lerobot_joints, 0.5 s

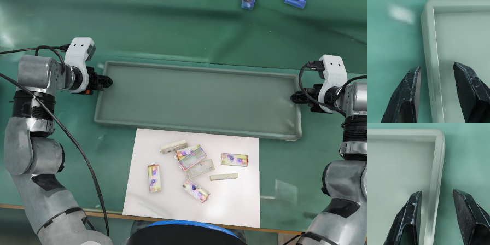R joints -74 -48 35 56 42 71 39, 386 -236 30, 37 29 -88, 13 -96 -26, 30. L joints -76 59 -43 45 -59 77 -28, 372 248 30, 37 -27 -89, -8 -96 26, 30. Camera 100 17 637, 30 3 -95, 11 -99 0
{"right_j1.pos": -74.3, "right_j2.pos": -47.9, "right_j3.pos": 35.0, "right_j4.pos": 56.3, "right_j5.pos": 41.9, "right_j6.pos": 70.8, "right_j7.pos": 39.1, "right_grip.pos": 37, "left_j1.pos": -76.4, "left_j2.pos": 58.9, "left_j3.pos": -43.5, "left_j4.pos": 45.5, "left_j5.pos": -58.7, "left_j6.pos": 77.3, "left_j7.pos": -27.8, "left_grip.pos": 37}

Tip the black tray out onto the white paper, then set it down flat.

{"right_j1.pos": -73.3, "right_j2.pos": -48.5, "right_j3.pos": 33.9, "right_j4.pos": 53.9, "right_j5.pos": 42.9, "right_j6.pos": 71.6, "right_j7.pos": 37.9, "right_grip.pos": 40, "left_j1.pos": -75.5, "left_j2.pos": 59.9, "left_j3.pos": -41.6, "left_j4.pos": 43.9, "left_j5.pos": -59.7, "left_j6.pos": 77.7, "left_j7.pos": -26.0, "left_grip.pos": 40}
